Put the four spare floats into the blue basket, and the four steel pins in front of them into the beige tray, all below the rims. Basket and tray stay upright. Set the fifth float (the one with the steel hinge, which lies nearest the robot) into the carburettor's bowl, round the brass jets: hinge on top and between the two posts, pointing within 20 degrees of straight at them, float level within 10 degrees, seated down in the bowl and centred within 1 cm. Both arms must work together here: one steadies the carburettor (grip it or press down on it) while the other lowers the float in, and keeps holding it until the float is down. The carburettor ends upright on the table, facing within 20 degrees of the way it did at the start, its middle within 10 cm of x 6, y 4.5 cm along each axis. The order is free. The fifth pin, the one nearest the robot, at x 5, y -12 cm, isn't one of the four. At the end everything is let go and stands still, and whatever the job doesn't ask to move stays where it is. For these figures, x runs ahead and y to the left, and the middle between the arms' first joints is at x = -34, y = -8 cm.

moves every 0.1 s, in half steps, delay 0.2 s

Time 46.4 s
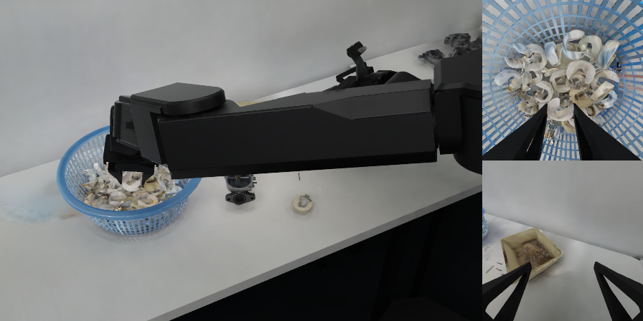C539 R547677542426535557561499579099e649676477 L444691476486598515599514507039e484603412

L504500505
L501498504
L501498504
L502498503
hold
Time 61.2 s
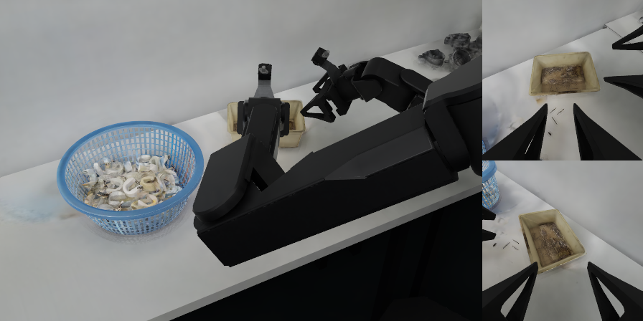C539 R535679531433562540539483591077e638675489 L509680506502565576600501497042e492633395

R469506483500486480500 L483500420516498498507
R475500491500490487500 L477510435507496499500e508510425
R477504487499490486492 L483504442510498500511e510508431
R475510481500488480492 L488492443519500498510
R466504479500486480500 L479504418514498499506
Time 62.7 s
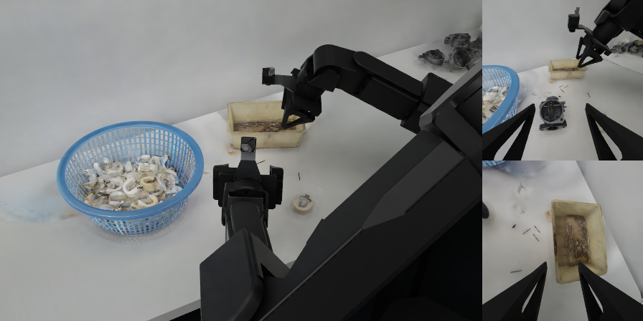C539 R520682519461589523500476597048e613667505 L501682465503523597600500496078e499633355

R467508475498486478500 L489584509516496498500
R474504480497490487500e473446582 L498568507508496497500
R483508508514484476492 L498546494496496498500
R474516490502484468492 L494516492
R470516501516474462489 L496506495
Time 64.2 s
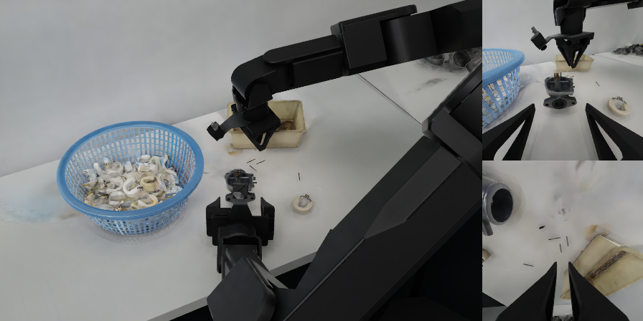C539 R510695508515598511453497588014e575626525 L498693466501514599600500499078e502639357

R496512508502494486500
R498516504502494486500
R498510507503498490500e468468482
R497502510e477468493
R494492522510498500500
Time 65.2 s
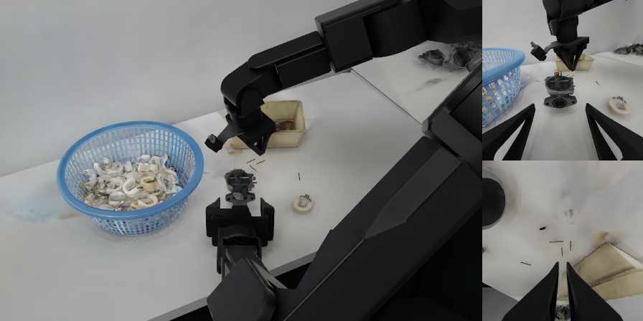C539 R509698508524596514447501585012e567618522 L498694466501514599600500499078e502639357

R498498504
R498498504
hold
hold
hold
hold
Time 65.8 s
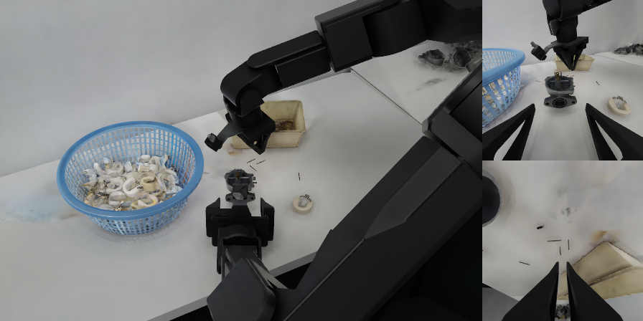C539 R509697509524596514447501585012e567618521 L498694466501514599600500499078e502639357

R502512499500498500500
R504522499
R508526497499496498500
R507522489e487490490
R506520488e484486490
R504514499506496498500
R499508498
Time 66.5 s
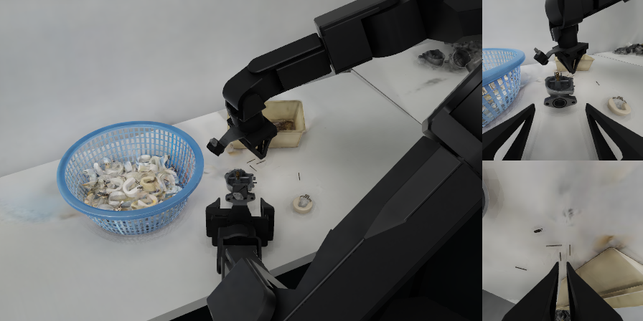C539 R511703509524596514445502584012e566618521 L498694466501514599600500499078e502639357

R501510494
R501512492
R503516490e489492489
R504512489e487490490
R503504498
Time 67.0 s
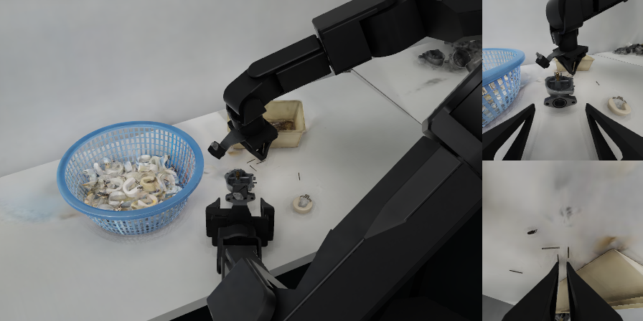C539 R511704510524596514446501584012e565617520 L498694466501514599600500499078e502639357

R502504493
R502504493
R502504493
R502504493
R502504493
R501504492
R501504492497500500488
R502504493497500500488
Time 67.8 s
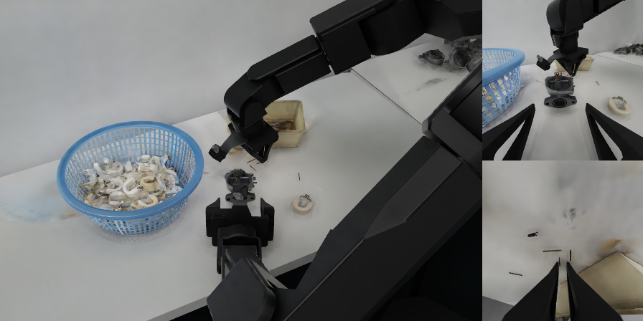C539 R511704510524596516445500584012e563615519 L498694466501514599600500499078e502639357

R503504495
R502502496
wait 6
R493464495501506502500
R488428491501514504500
R486416488497522510500
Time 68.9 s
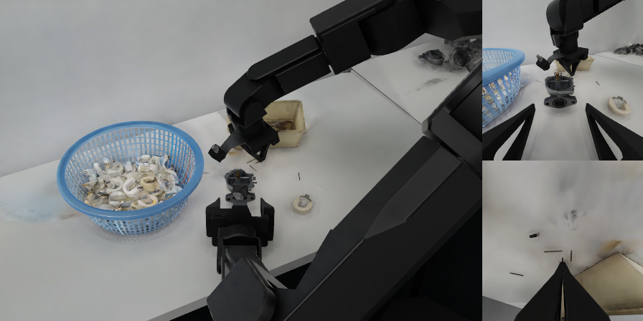C539 R511704510525595516449500586000e564614520 L498694466501514599600500499078e502639357

R487416500500530513500
R497438510499532511500e514448534
R501452514497532510500e511446530
R504462553509530508500
R511482565503534508500
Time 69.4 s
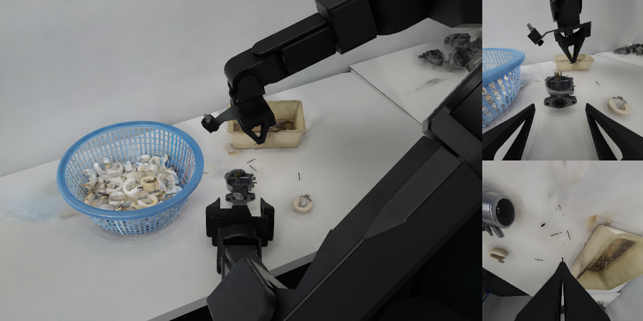C539 R509688510522597508476497597000e568607527 L498694466501514599600500499078e502639357

R515494574501538507500
R508494575500540510500e525482529
R503496546499524506500e508476514
R504500558507520502500
R503506562505532506500
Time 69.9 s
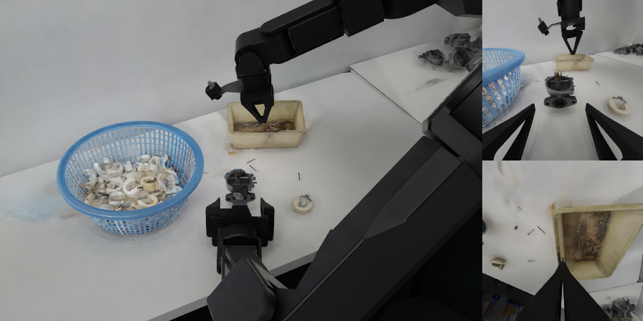C539 R512686523518598503504496600000e572603533 L498694466501514599600500499078e502639357

R508508552504526505500
R507520535500512503500
R504534512
R508542507e491514489
R504536502e487510487
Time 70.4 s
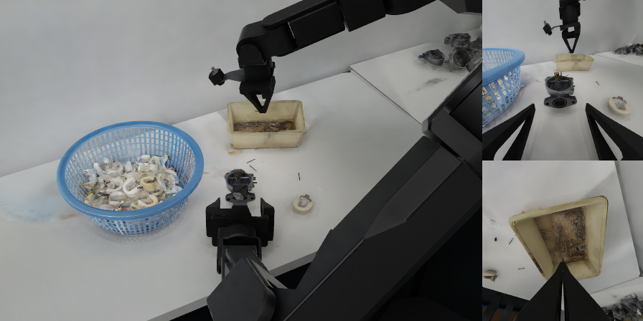C539 R512690532515599502519495598000e573602533 L498694466501514599600500499078e502639357

R502524509
R500518510
R506524508
R508526504
R507524502
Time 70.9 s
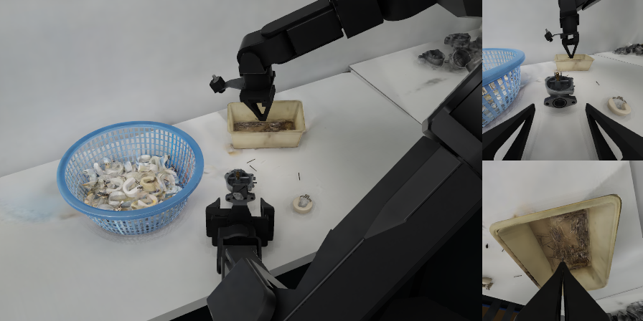C539 R512694532514599502519496598000e572605532 L498694466501514599600500499078e502639357

R505524503
R505518503
R505512503
R504508502
R502506503
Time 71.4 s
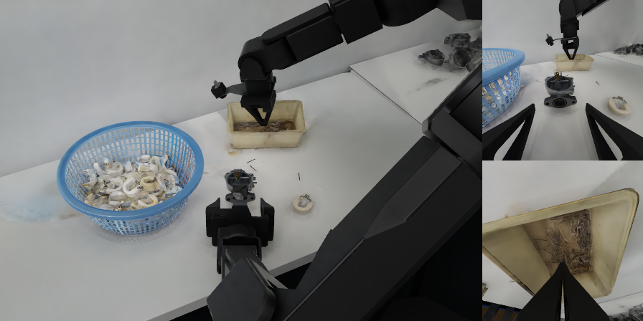C539 R512697532515599502519496598000e571607531 L498694466501514599600500499078e502639357

R502506503
R504506502
R504506499
R503506498
hold
hold
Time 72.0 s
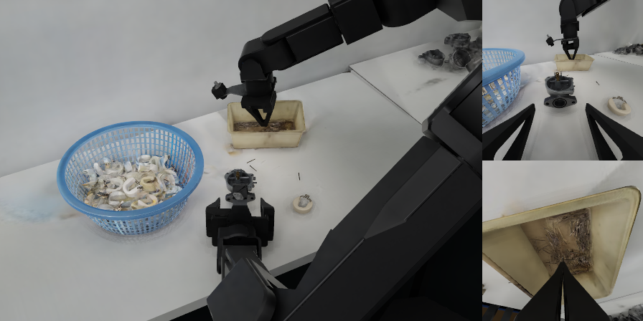C539 R513698533515599502519495598000e571607531 L498694466501514599600500499078e502639357

hold
hold
R498500501500500500514
R500500500500500500514
R501500502500500500511
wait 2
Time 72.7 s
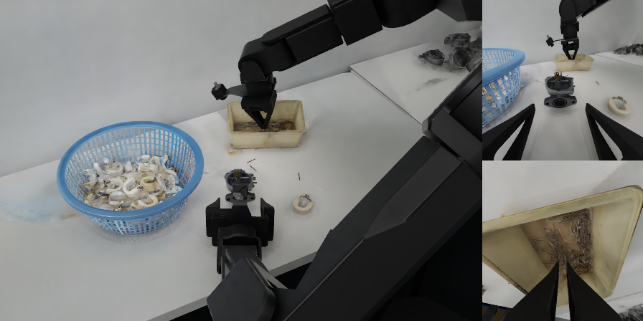C539 R513698533515599502519495598012e571607531 L498694466501514599600500499078e502639357

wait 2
R500464500502514503500
R499428496502528506500
R487424464497528510500
R466424448498528514500
R465458420496524511500
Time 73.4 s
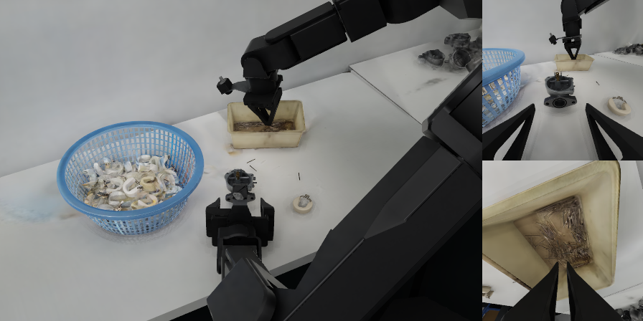C539 R514691533515599503537492592012e572605532 L498694466501514599600500499078e502639357

R464480406496520511500
R468486414495514509500
R476492415493516508500
R480498419495522507500
R478496420495516507500
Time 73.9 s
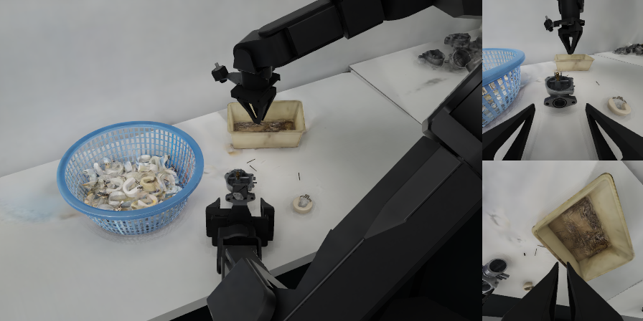C539 R508686517508600502561494579012e569605529 L498694466501514599600500499078e502639357

R479510428495518507505
R484520444495522507505
R490524455494518505500
R491522476495516504500
R492520496497516502500
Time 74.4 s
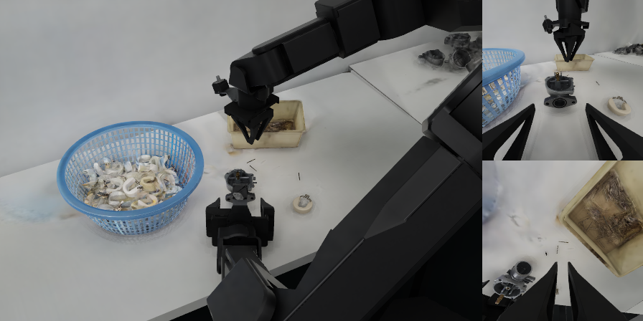C539 R505691504503600501572497569016e567613524 L498694466501514599600500499078e502639357

R494520499497514502500
R496518495497512502500
R495514494497510502500
R493510495497508502500
R495510494497508502500
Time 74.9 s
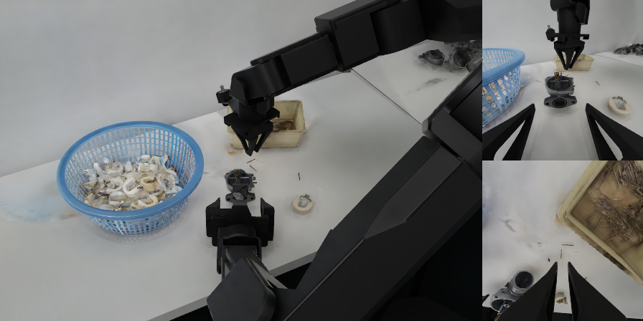C539 R505696504501600501578499563016e567618521 L498694466501514599600500499078e502639357

R495512497497510502500
R496510495496508501500
R496504495
R495496497
R495494497
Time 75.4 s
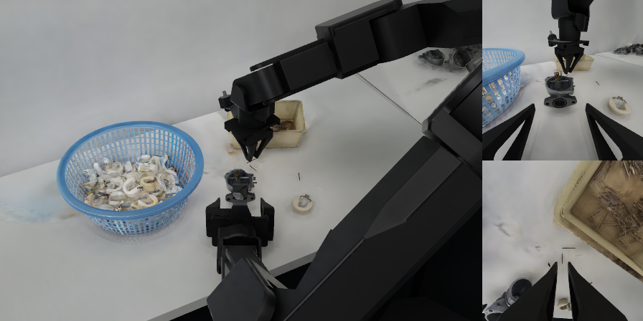C539 R505699504501600500580499559016e567621520 L498694466501514599600500499078e502639357

R495494497
R495494497
R495496497
R496498498
hold
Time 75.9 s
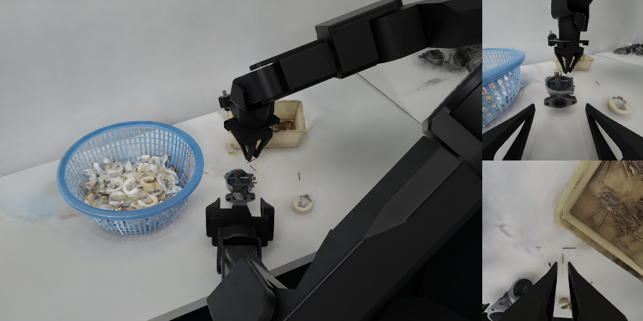C539 R504698504500600499581500559016e567621520 L498694466501514599600500499078e502639357

hold
hold
R503510500
R504518499500502500500
R508526497
R508522494
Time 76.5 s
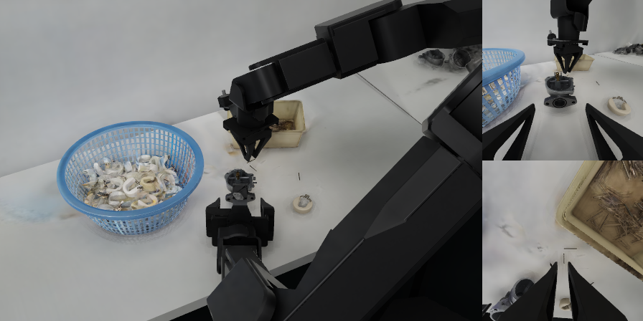C539 R504699504500600500581500558016e567622520 L498694466501514599600500499078e502639357

R505516493
R502514496
R503516495
R505518493
R503516495
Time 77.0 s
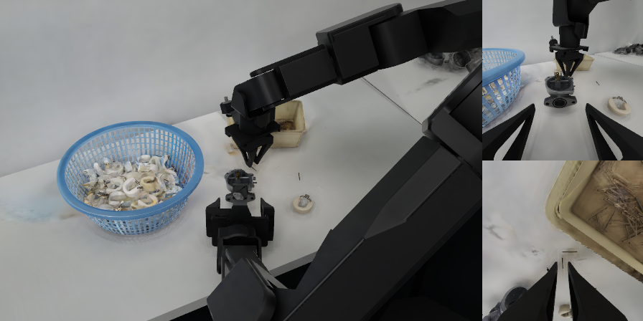C539 R505703503500600499582500558016e568624519 L498694466501514599600500499078e502639357

R502510496
R502504499
R502504499
R502504499
hold
R502504499
R502504499
R502504499
R502504499500502500483
R502504499500502500483
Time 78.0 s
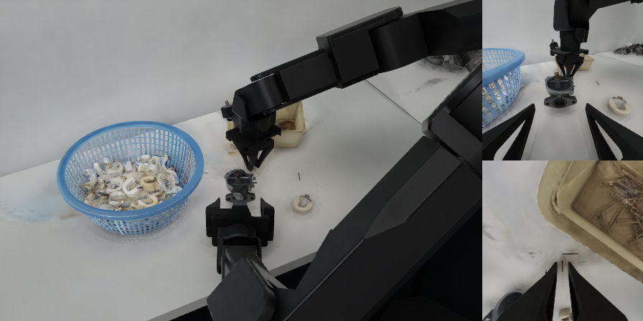C539 R506705503500600499582500557011e568625518 L498694466501514599600500499078e502639357

R502504496500500500494
R503504495
R505504496
R505504496
R505504496
R503504495
R503504495
R503504495
R503504495
R503504495
R503504495
R503504495
R505458496
R505412496
R490384523501494504500
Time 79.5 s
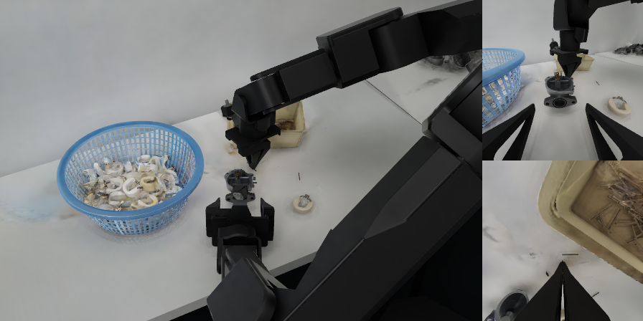C539 R507704503502600500583499555000e568623520 L498694466501514599600500499078e502639357

R474374561505494509500
R483420585505498506500
R495466588505498503500
R502486590
R503488572507504499500
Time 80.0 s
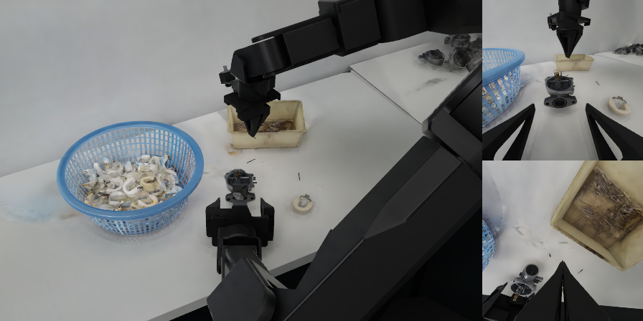C539 R505686511499600498581502559000e569613527 L498694466501514599600500499078e502639357

R498488578507506502500
R489488583
R495492598506506501500
R500488584507508499500
R498500555508506501500
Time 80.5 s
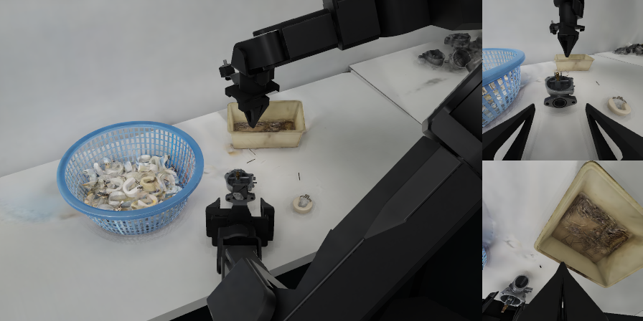C539 R505689524500600496580502560000e571612529 L498694466501514599600500499078e502639357

R495512532507502502500
R497518522e499518493
R499520511e498520491
R499520498
R494508505
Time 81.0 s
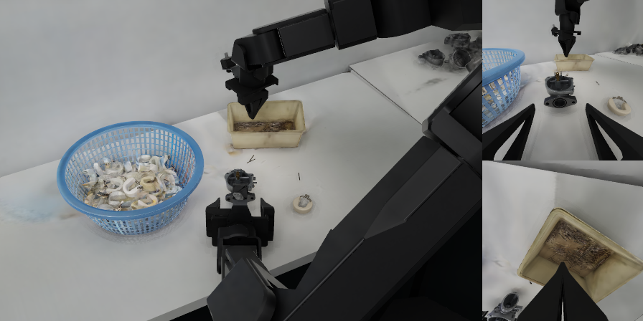C539 R506694532500600501581499558000e572613529 L498694466501514599600500499078e502639357

R492500509
R493502508
R495506507
R493506508
R493498508
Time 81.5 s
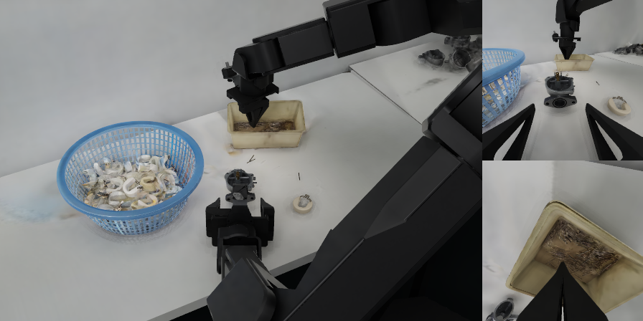C539 R506698532501600500581499558000e571616527 L498694466501514599600500499078e502639357

R492490506
R492488506
R492488506
R492488506
R492488506
R494488505
R494490505
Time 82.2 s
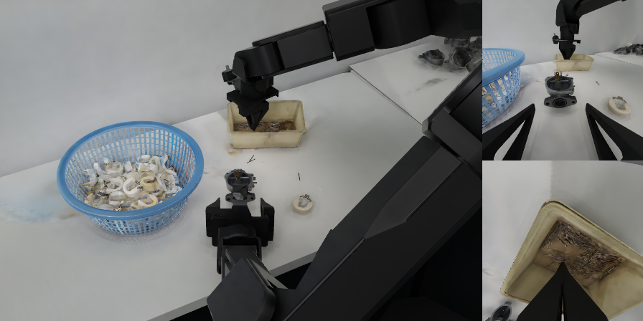C539 R506699532501600500582500558000e571617527 L498694466501514599600500499078e502639357

R497494502
R498496501
R498496501
R498496501
R498496501
R498496501
R498496501
R498496501
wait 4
R517468502500488503500 L501456502487504500500
R532436502501476507500 L502412503474508503500
R545428513503466510500 L506392533481514508493
